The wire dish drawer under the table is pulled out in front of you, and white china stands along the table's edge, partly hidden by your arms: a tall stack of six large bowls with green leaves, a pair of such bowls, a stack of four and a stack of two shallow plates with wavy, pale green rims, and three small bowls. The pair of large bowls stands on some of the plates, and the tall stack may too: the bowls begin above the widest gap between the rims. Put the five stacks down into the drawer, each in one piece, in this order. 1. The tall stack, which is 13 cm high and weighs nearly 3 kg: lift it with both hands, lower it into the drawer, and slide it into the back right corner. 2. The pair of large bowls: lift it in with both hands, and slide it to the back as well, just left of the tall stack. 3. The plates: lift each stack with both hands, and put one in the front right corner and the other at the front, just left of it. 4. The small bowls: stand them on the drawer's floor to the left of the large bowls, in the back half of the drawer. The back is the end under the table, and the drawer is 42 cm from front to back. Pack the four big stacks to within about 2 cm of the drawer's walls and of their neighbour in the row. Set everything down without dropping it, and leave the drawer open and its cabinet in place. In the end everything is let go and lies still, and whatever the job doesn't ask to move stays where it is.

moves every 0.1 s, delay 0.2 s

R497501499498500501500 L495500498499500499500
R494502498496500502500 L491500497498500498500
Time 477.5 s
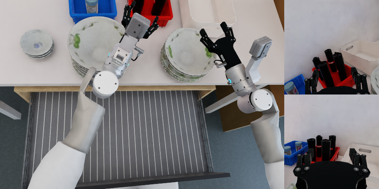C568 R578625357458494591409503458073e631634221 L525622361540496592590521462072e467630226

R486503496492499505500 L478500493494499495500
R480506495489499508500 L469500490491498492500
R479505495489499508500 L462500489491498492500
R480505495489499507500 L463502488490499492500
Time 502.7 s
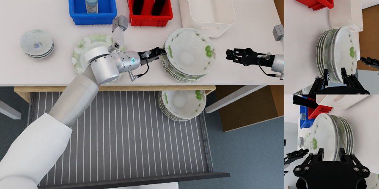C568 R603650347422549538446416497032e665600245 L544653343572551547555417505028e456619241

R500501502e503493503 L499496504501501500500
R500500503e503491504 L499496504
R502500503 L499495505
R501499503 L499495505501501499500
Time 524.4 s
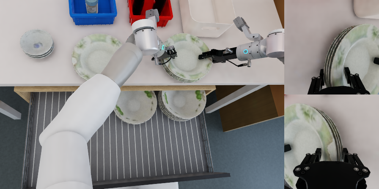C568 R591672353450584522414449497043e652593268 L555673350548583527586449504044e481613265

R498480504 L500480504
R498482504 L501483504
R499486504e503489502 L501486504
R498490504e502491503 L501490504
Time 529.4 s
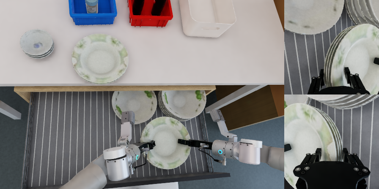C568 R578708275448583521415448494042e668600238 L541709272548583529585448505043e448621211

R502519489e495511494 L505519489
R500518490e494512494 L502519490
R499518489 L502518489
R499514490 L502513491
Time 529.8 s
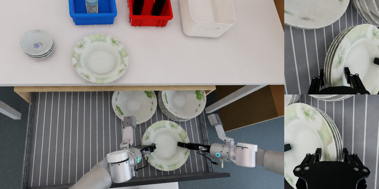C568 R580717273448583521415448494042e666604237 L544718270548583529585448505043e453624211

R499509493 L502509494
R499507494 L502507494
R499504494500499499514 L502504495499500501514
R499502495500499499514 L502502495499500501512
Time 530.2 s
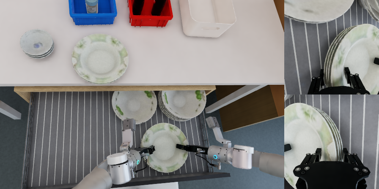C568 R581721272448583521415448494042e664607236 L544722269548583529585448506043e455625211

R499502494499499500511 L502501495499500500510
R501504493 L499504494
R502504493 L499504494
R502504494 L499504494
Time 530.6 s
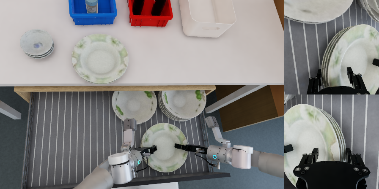C568 R580721272448582521415448494055e664607237 L545722269548583529585448506054e455626211

R502503495 L499503496
R504498496 L499502498
R507493496
R509481496 L501501501500502500500
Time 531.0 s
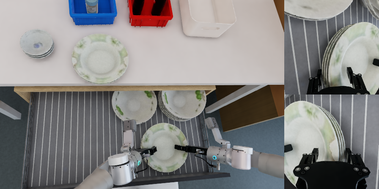C568 R580721271448583521415448494055e664606236 L545722268548583528585448506055e455626211

R510473496 L503501504500504500500
R505466503 L506500508500506500500
R500463509 L507500510501506500500
R497470509 L505500508501505500500
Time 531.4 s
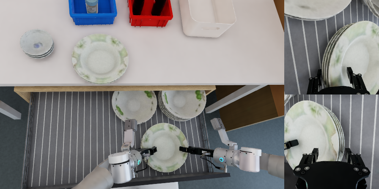C568 R583714269448583520414449494055e668601235 L545723268549583526586449504055e456626213

R494476514 L512499505500503499500
R492478519 L519498503
R489476526 L527497501
R490478525501500499500 L530497499
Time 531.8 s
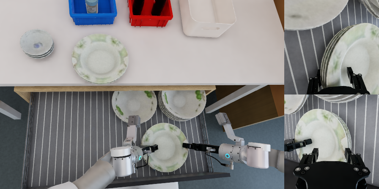C568 R582703272448583519414449494055e671596235 L547724271549584524586450499055e458627216

R489478525 L530497500
R487477525 L529497501
R488477525 L528496501
R488477525e496504505 L528496501e521508498
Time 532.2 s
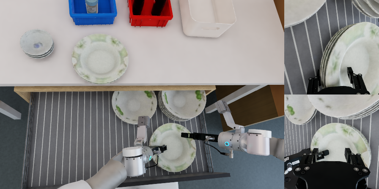C568 R578695281450584519414450494055e671595238 L557724270549584523586449499056e464630217

R488477525e495505506 L528496501e522508498
R487477524 L528497500
R488478524 L522497501
R488477525502500500500 L516497501
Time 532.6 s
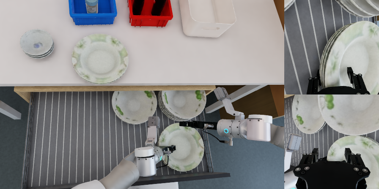C568 R574687290450584519414450494055e669596241 L566724270550584523586449499056e471633217

R489478525 L509497502
R488478524 L506497502
R493485516 L504497502
R494487514 L502495501
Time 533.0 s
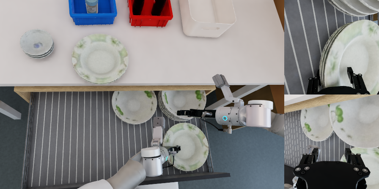C568 R569679298450584520414450494055e667597245 L571724270550584523586449499056e475634217

R495489513 L500494501
R494487516 L499494501
R496491511 L499495501
R497493508 L497494500
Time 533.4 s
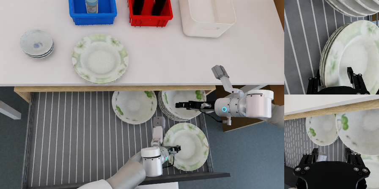C568 R567674303450584520414450494055e665598248 L570723270550583523586449499056e474634217

R498495506500501499500 L495493500
R498495507 L495493500
R497494506 L494494500
R499496505 L495495501
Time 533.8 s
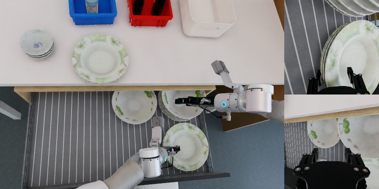C568 R566672306451584520413451494055e664598250 L569721269550583523586449498056e472633217

R500498503 L494496501
R500499502 L493496501
R500499502 L494497500
R500499501 L497498501
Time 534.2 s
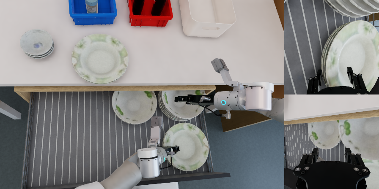C568 R565671307451584521413451495055e663598251 L568720269551583523585448498056e470633216

R500499501
L498500501
L498500501
hold
hold
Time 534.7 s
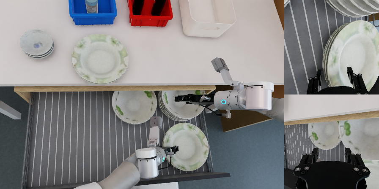C568 R565671307451584521413451495055e663598251 L567719269551583523586448498056e469632216

hold
R498500501 L498495500
R497499502 L497491500
R495499503 L492480502
R494499505 L488471502
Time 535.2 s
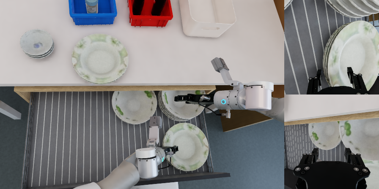C568 R565670308450584521413450494055e663598252 L566718269551583523586448498056e468632215

R492498506 L482469508501501501500
R491498506500501499500 L479472511
R491498506 L477474514
R489498507 L475476516500501501500
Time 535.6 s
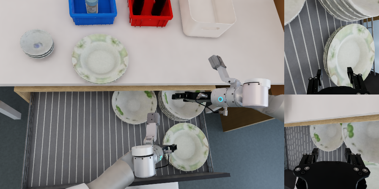C568 R562670309451585521413451495055e661600254 L560708270550584522586449498056e462629215

R489498508500501499500 L474478517
R488498509 L473478521501501502500
R492498506e491509503 L483486513
R492498506500501499496e489511503 L483485514
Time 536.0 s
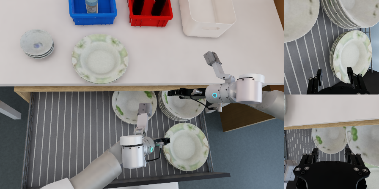C568 R558669312452585521413452496055e657602257 L550699275549584521587450497056e454625216

R488499507 L479483513499501501500
R483498509500501499500 L471479520
R490498507 L483486515
R490498506 L482486514501501502495
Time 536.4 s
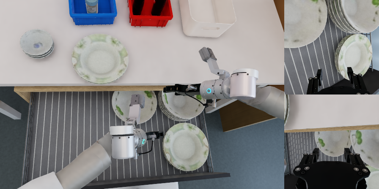C568 R554668315453586522412453496052e652605259 L542692280549585519587451496056e449621218

R488499509500501498500 L479483513500501502495
R484497511 L471478521501500503500e488488504
R489497507e487508504 L482486513
R491498507500501499500e487509503 L483486514501500502500
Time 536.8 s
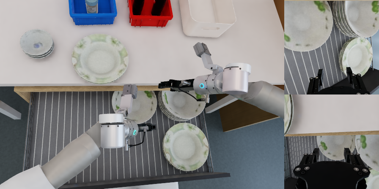C568 R549667318455586522411454497052e647606263 L534686285547586519588453496052e444617220

R487499507500502499500 L479483514500501502500
R483498509 L472479521502501503500
R490498507 L482486514
R490499507500501499500 L482487513501500502500
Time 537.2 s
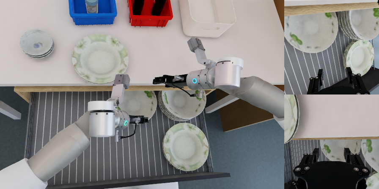C568 R544666321456587523411455498052e641609266 L526680290545588518589455495052e441613221

R488499509499502498500 L478484514500500502500
R483497510 L471480522501500504500
R490498507 L481487515501500503500
R490498506500501499500 L481489516
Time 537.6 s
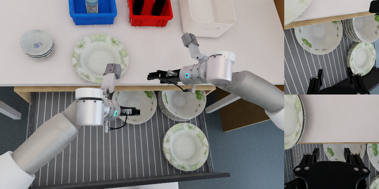C568 R539665325457587524410456500052e635609269 L518674295542589518591458494052e437608223

R488498508 L477488517501500502500
R483496510500501498500 L470484524502499503500
R491499507 L482490516
R489498507501501499495 L481492518501500501495
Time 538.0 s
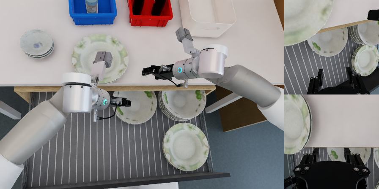C568 R534664328459588524410457501052e630609272 L509669301540590519592461493052e434604225

R488499509500501499495 L478492520500500501495e495487511
R484497510 L471489527e494484513
R491498507 L481494517
R491498506500501499500 L483496518
